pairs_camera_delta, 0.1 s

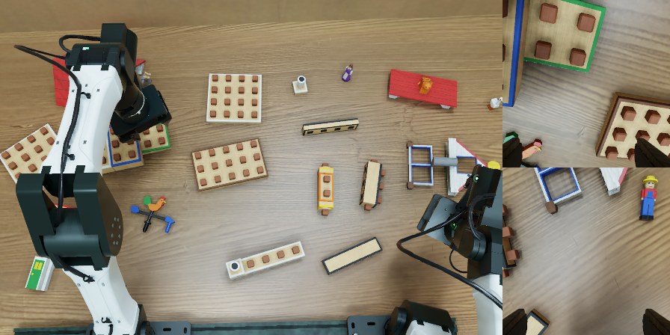R 348 93 747, 19 -4 98, 89 44 -15, 64. L -203 -78 856, 12 32 94, 89 -46 4, 60. Camera 906, 0 -34 -94

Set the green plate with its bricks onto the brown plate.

R: position x=+0 y=+0 z=+0 rotation rx=-0.1 ry=+0.0 rz=+0.0 grip=-1 | L: position x=-28 y=+2 z=-2 rotation rx=-3.4 ry=-4.6 rz=-23.4 grip=+1
